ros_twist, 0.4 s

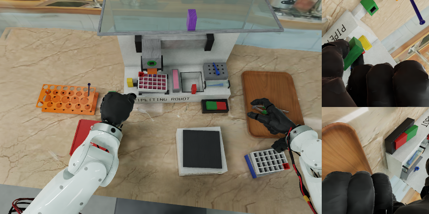R 476 -291 74, 20 90 -38, -80 37 47, 69, tips -53 -97 187, -34 -191 208, -24 -119 108, -11 -113 98, 0 -120 88. L 446 146 139, 40 2 -91, 91 4 40, 9, tips -31 140 199, -26 151 188, -32 128 106, -16 126 95, -5 130 83. Camera 164 13 777, 41 3 -91, 9 -100 1

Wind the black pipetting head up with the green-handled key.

right_twist: {linear: {x: 0.000, y: 0.000, z: 0.000}, angular: {x: 0.00, y: 0.00, z: 0.00}}
right_gripper: {position: 0.068}
right_thumb: {thumb_x: 0.000, thumb_y: 0.000, thumb_z: 0.000}
right_index: {index_x: 0.000, index_y: 0.000, index_z: 0.000}
right_middle: {middle_x: 0.000, middle_y: 0.000, middle_z: 0.000}
right_ring: {ring_x: 0.000, ring_y: 0.000, ring_z: 0.000}
right_little: {little_x: 0.000, little_y: 0.000, little_z: 0.000}
left_twist: {linear: {x: 0.041, y: 0.100, z: -0.036}, angular: {x: 0.04, y: 0.66, z: -0.11}}
left_gripper: {position: 0.000}
left_thumb: {thumb_x: 0.000, thumb_y: 0.000, thumb_z: 0.000}
left_index: {index_x: 0.000, index_y: 0.000, index_z: 0.000}
left_middle: {middle_x: 0.000, middle_y: 0.000, middle_z: 0.000}
left_ring: {ring_x: 0.000, ring_y: 0.000, ring_z: 0.000}
left_little: {little_x: 0.000, little_y: 0.000, little_z: 0.000}
